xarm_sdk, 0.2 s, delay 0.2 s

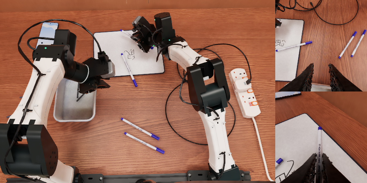R 581 25 50, 48 70 -53, 83 -56 1, 8. L 319 120 178, 3 -64 -77, -100 -7 2, 23. Camera 7 24 905, 35 -1 -93, -3 -100 0
right.set_servo_cartesian([580.9, 25.0, 49.9, 178.5, -58.0, 57.2])
right.set_gripper_position(73)
left.set_servo_cartesian([319.1, 120.4, 178.1, 178.9, -39.9, -85.2])
left.set_gripper_position(213)

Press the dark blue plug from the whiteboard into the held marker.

right.set_servo_cartesian([576.5, 21.5, 14.9, 181.3, -56.5, 54.8])
right.set_gripper_position(17)
left.set_servo_cartesian([319.3, 120.4, 178.2, 178.9, -39.9, -85.3])
left.set_gripper_position(220)
